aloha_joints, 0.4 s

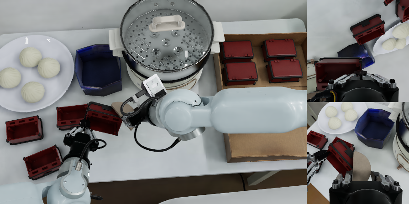R joints 22 56 -75 111 124 -21 43, 443 60 184, 33 42 -84, 54 -82 -20, 45. L joints 5 -28 79 -126 116 -4 66, 450 187 165, 87 -5 -49, 23 92 31, 3. Camera 91 18 1094, 39 -3 -92, -8 -100 0
[0.091, -0.497, 1.379, -2.191, 2.029, -0.062, 1.158, 0.03, 0.382, 0.981, -1.317, 1.933, 2.172, -0.372, 0.751, 0.50]

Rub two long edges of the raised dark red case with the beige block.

[0.090, -0.497, 1.378, -2.193, 2.030, -0.062, 1.156, 0.00, 0.382, 0.951, -1.329, 1.949, 2.152, -0.374, 0.731, 0.00]
